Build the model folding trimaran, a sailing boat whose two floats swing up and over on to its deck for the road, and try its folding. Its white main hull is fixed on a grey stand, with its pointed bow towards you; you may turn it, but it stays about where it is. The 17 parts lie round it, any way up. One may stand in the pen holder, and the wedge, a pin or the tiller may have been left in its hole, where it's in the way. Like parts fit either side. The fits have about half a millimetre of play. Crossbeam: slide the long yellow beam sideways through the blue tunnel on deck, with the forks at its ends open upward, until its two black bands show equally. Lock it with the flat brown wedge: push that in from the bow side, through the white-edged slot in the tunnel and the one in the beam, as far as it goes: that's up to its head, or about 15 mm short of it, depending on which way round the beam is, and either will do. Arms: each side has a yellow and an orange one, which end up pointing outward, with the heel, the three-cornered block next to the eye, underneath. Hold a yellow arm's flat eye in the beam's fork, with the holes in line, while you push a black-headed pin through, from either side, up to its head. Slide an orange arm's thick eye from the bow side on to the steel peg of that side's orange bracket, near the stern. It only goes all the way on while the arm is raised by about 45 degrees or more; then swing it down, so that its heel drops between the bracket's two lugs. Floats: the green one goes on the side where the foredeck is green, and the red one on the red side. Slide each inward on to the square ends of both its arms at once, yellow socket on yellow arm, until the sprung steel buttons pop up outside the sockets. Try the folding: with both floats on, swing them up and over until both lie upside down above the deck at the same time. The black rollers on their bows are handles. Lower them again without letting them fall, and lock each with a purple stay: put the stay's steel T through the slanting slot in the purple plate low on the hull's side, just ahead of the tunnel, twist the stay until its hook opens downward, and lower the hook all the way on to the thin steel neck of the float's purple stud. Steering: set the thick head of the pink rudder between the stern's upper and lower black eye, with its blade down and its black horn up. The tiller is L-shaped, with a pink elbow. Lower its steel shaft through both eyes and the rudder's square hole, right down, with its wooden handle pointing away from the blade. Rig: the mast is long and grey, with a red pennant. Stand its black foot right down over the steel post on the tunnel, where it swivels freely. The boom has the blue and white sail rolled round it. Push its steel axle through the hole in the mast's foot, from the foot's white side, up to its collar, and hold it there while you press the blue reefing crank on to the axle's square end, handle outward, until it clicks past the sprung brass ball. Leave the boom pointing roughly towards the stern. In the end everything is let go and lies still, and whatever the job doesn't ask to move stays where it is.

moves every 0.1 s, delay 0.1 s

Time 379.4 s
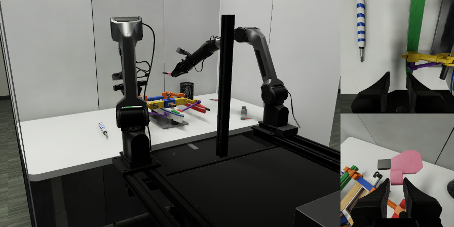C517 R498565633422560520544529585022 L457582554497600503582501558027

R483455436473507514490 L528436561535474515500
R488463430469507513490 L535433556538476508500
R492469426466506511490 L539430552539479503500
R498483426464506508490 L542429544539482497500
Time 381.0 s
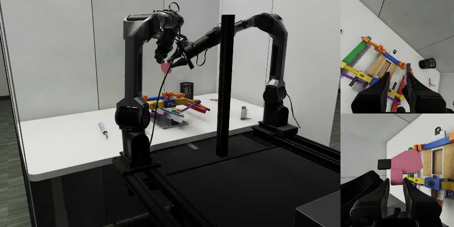C517 R495548586414550495547583530022 L484543582474573563545451575027

R501503496 L503484505506501499500
R501503496 L504484505506501498500
R501503497 L504484505506502498500
R501502497 L503485504506502499500
R500501498 L503485504506502499500
L503485504506501498500
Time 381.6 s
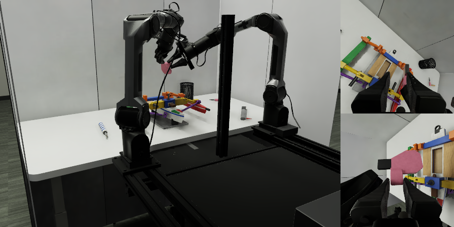C517 R495548585414550494547584529022 L484543582474573564545451575027

L503485504506501499500
L503485504506501499500
L503486504506502499500
L504486504505502499500
L504486504505502499500
L503485504506502499500
L503486504506502499500
L503486504505501499500
L503486504505501499500
L503486504505501499500
L503486504505501499500
L503486504505501499500
L502490503505501499500
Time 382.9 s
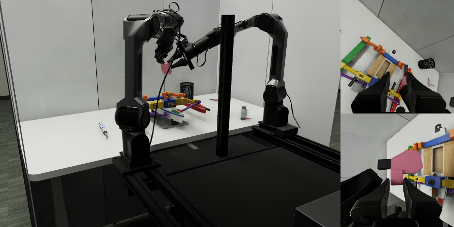C517 R495548585414550494547584529022 L484542582475573564545450574027

L501495502505501499500
L500500500504501499500
L501500500503501499500
hold
